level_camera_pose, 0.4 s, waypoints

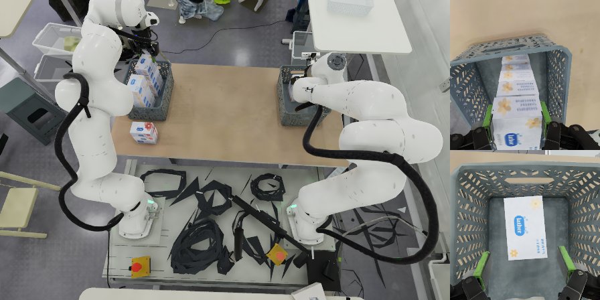R 387 934 791, -3 88 47, 100 0 6, 81. L -381 874 891, -4 99 -16, 98 0 -22, 55. Camera 1069, 0 91 42, 100 0 0
R597733448497588547600500506081 L405719473496599484598500478055

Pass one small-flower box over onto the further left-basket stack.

R597733448497588546600500506082 L405718472496599484598500478022
